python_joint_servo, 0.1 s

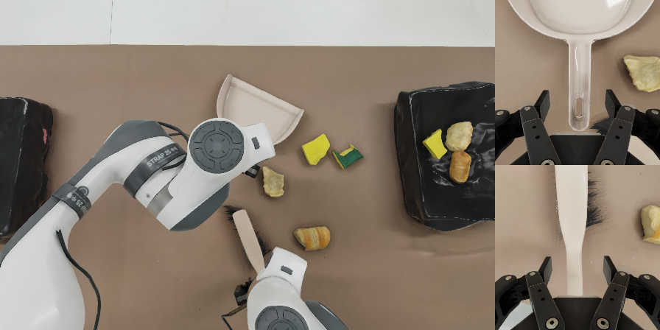R joints 43 -4 5 -135 -1 131 30, 325 -41 88, 0 -3 -100, 33 -94 2, 67. L joints -4 30 -39 -91 24 119 -19, 595 43 117, 8 -2 -100, -44 -90 -2, 67. Camera 496 25 856, 12 -4 -99, -1 -100 3
right.servo_j([0.744, -0.061, 0.082, -2.352, -0.014, 2.278, 0.525])
right.gripper.move(0.067)
left.servo_j([-0.070, 0.524, -0.684, -1.588, 0.411, 2.073, -0.336])
left.gripper.move(0.067)

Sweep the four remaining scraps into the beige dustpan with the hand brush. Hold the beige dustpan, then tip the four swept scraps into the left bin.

right.servo_j([0.747, -0.072, 0.084, -2.352, 0.002, 2.284, 0.517])
left.servo_j([-0.090, 0.576, -0.677, -1.530, 0.417, 2.070, -0.339])
left.gripper.move(0.068)
